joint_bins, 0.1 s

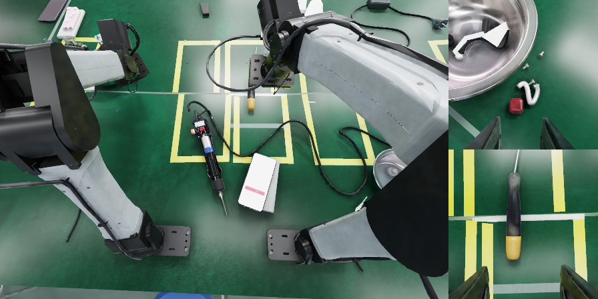R joints 18 100 80 -41 7 16, 418 -89 153, 49 2 -87, 0 -100 -3, 56. L joints 11 120 79 -6 -17 -18, 516 346 68, 58 40 -71, 57 -82 0, 31. Camera 53 4 559, 36 3 -93, 3 -100 -2

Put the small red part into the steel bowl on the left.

128 128 128 128 128 128 146 128 128 128 128 128 128 82
